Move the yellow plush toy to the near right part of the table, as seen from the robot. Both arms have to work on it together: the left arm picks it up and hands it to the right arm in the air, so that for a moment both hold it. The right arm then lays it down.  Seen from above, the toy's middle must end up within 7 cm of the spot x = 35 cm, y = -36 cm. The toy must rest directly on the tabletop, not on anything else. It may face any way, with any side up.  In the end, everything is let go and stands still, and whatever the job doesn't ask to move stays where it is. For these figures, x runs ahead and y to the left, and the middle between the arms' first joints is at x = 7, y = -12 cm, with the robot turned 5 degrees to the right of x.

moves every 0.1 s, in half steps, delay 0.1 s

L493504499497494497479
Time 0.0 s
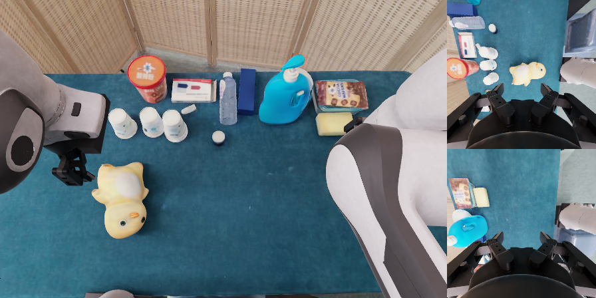C568 R561637294498600501496501400085e556555175 L438638302502600501497501400085e432554183

L486510497493486494479
L465524495481466486483
L449538491471448478491
L431556490456428469500
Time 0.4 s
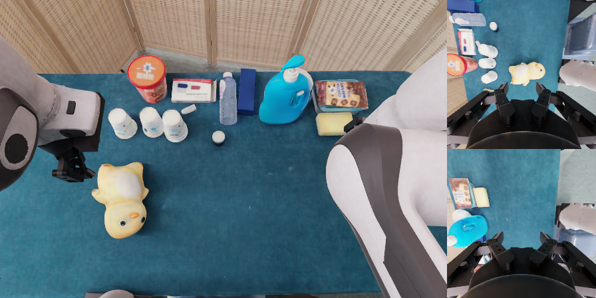C568 R561637294498600501496501400085e556555175 L435639301505600499505499400064e432554184

L419570493448414463500
L414582497442406460500
L413590500439402458500
L416596503438402457500
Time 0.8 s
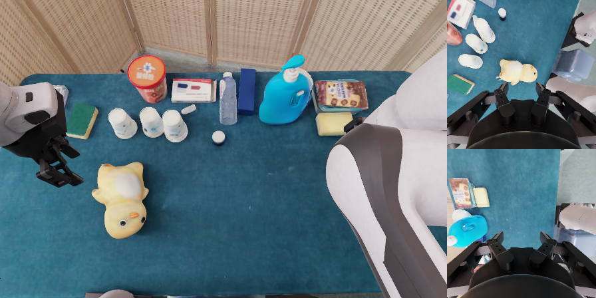C568 R561637294498600501496501400085e556555175 L423648298527595484542474413064e431549197

L419600504438402457500
L424604504438404457500
L425606503438404457500
L431606505442412460500
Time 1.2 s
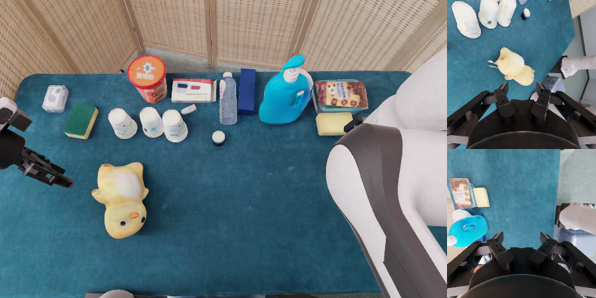C568 R561637294498600501496501400085e556555175 L411662297555581481567443453064e426547220

L435602506445418462500
L447590507454432467500
L457576507460442471500
L470554511471460478500
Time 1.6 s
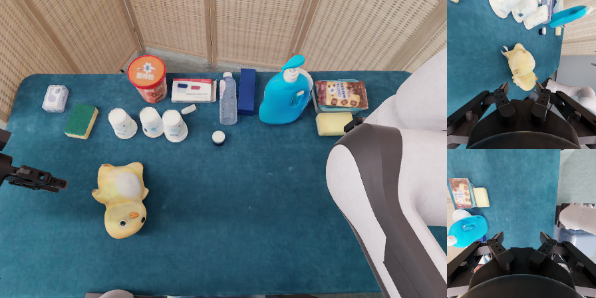C568 R561637294498600501496501400085e556555175 L402677296574566490566425496064e417551241

L479536511480470483500
L488518512486482488500
L493506509492490492500
L497498508495494493500
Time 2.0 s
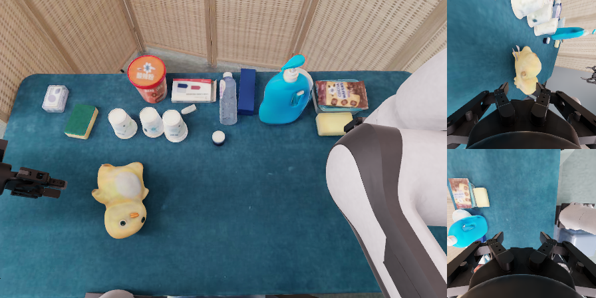C568 R561637294498600501496501400085e556555175 L399683296579561495561421513064e412555250

L499496507498496494500
L500496506498496494500
L502498504498496494500
L501500502498496496500
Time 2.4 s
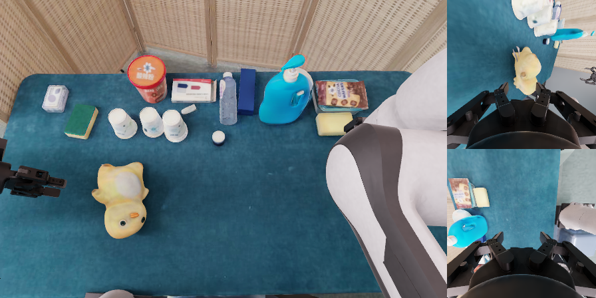C568 R561637294498600501496501400085e556555175 L399683297580560495560421514064e412556251

hold
hold
hold
hold
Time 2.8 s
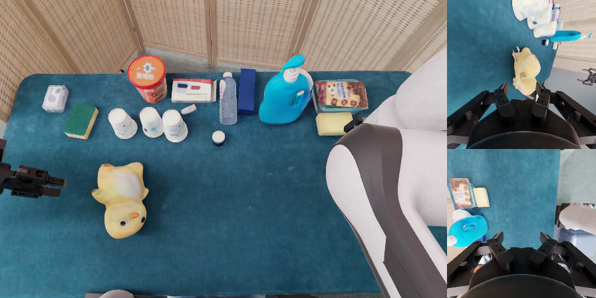C568 R561637294498600501496501400085e556555175 L399683297581559496558420515064e412556251

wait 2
L509510501499500498500
L520522500500500496500
L539538499498500479500
L557552496497502467500
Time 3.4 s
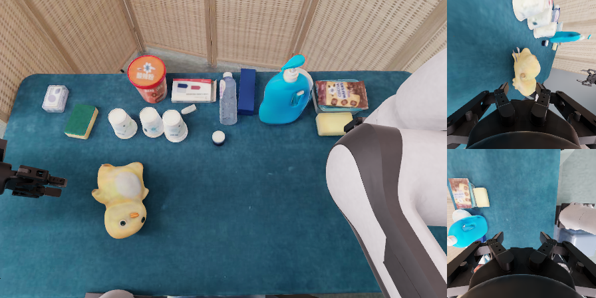C568 R561637294498600501496501400085e556555175 L400683297582557497557419516064e411557253

L567560494498504460500
L568562495500504459500
L559554497501504471500
L551542498503504481500
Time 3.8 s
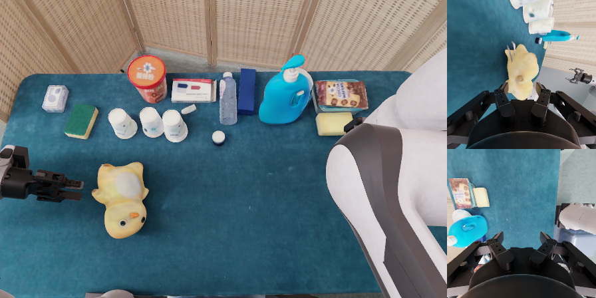C568 R561637294498600501496501400085e556555175 L410690296591541496541411520064e407563262

L539526499505504491500
L529510501507502497500
L515502500506502500500
L510500498507502501500
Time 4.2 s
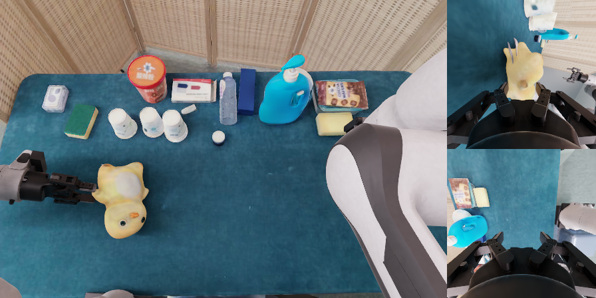C568 R561637294498600501496501400085e556555175 L415694297593536495536409520064e406568267

L507500497507502501500
L507500495507502501500
L507500495507502501500
L507500495507502501500
L507500495
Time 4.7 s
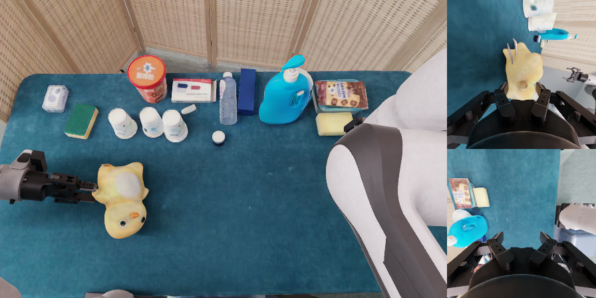C568 R561637294498600501496501400085e556555175 L416694297593536495536409519064e406568267

L507500497
L506500498
hold
hold
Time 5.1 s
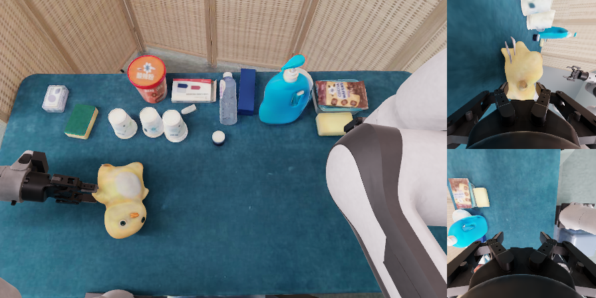C568 R561637294498600501496501400085e556555175 L417694296593535495535408517064e406568267

hold
hold
hold
hold
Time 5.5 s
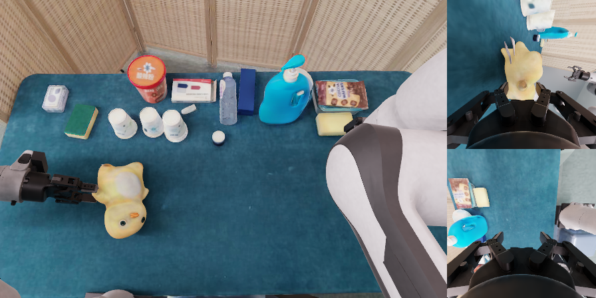C568 R561637294498600501496501400085e556555175 L417694296593536495537408516064e406567266

hold
hold
L500502500497500499460
L500502500497500499460
L498502501497500499460
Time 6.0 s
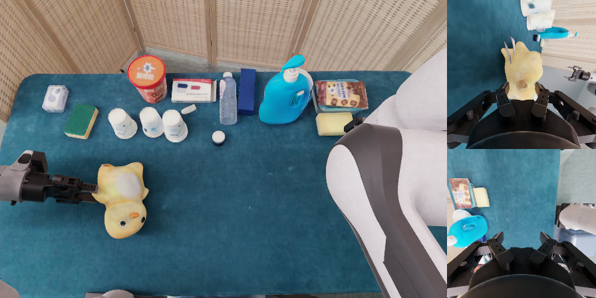C568 R561637294498600501496501400085e556555175 L417694296593536495537408516056e406567266

L498502501497500499460
L498502501497500499460
L498502501497500499466
L498502501497500499474
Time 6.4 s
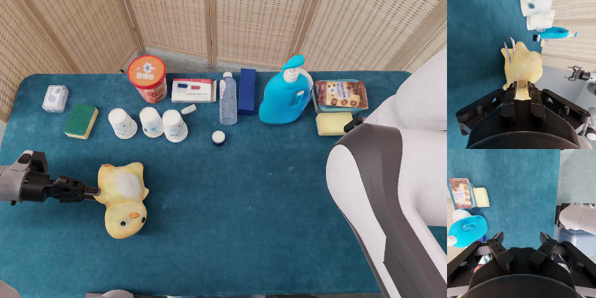C568 R561637294498600501496501400085e556555175 L417694296593536495537408516025e406567266

L500502500497500499476
L498502501497500499476
L498502501497500499476
hold
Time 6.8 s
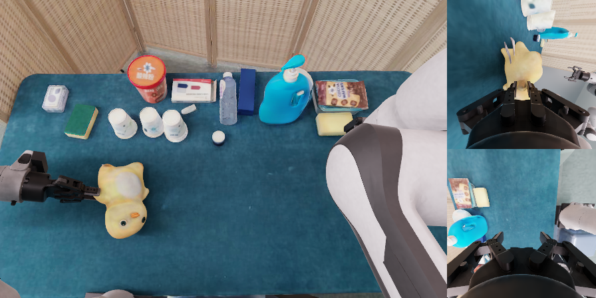C568 R561637294498600501496501400085e556555175 L417694296593536495537409517024e406567266

hold
hold
hold
R491500504496506506500 L500484500
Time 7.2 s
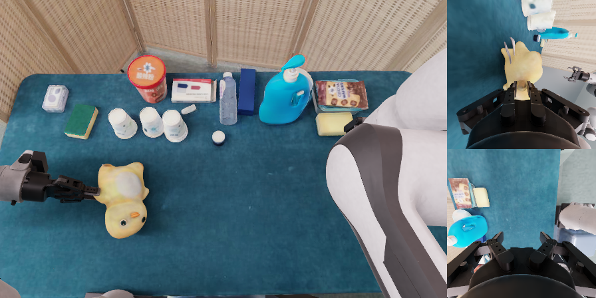C568 R561637294498600501496501400085e556555175 L417694296593536495536409518024e406567266

R482502510492510512500 L502468499
R457504522481524527500 L519430499510502493490
R434508534470536541500 L538392497519504488490
R410516549459550557500 L572376496542508471490
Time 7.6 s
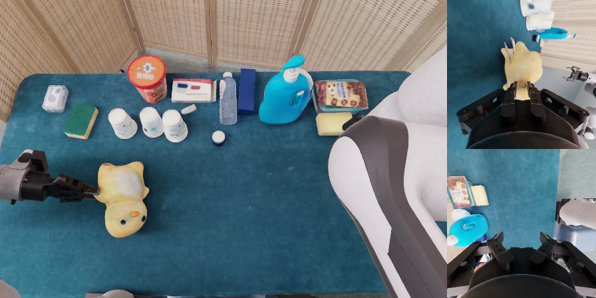C568 R558637295492600499491498400085e557554178 L417692297594534495535408518023e406567265

R394522562449556565500 L603376491563512460490
R384532569445560569500 L626404490579512449490
R380538570443560570500 L639434491586512442490
R378544571443558570500 L649460493584510443490
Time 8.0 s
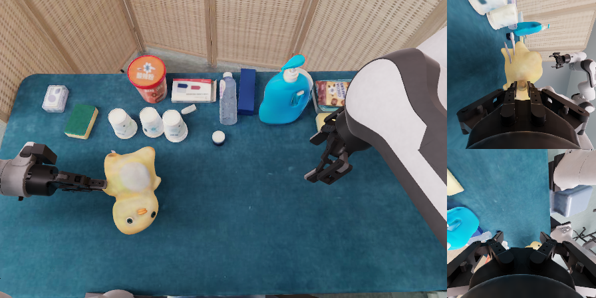C568 R543639302458590488469473409085e559548195 L430678298599517496516402491023e408563262

R376546567444556567500 L655478497582510442490
R379546564447554564500 L659492500569508451490
R382546561450550560500 L659498502558506458490
R398540552457544553500 L643502500541504469490
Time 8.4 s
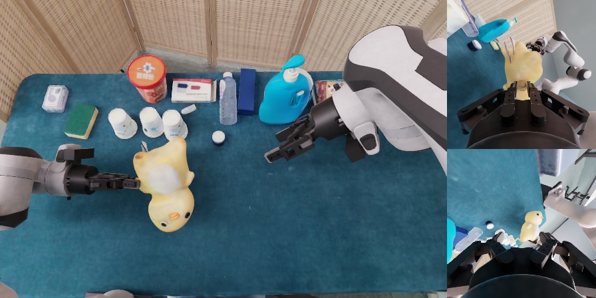C568 R525646311426566485461441430085e561546215 L453675299599493491490411457023e409568269

R414536543464536543500 L627502496532502478490
R440526532472526531500 L591502494522502486490
R456516523480518524500 L560502494517500493490
R473506514487512514500 L530502494513498499490
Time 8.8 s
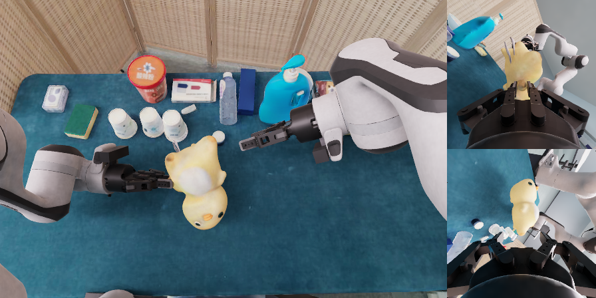C568 R513652316413548491464423447085e560548228 L472676299597481487477419446023e412574276

R484498509491506510500 L513502495510496502490
R489494505494504507500 L504500494510496502490
R491492504493502505500 L504500494508498503490
R491494504493502505500 L503500492508498503490
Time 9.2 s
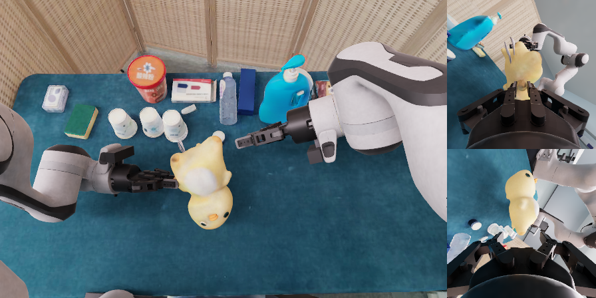C568 R512653317411545492465421450085e560548230 L474676299597480487477420445023e413574277

R491494504493502505500 L503500492508498503490
R493496503495502504500 L503498492508498503490
R494500502 L503498492
L504496494
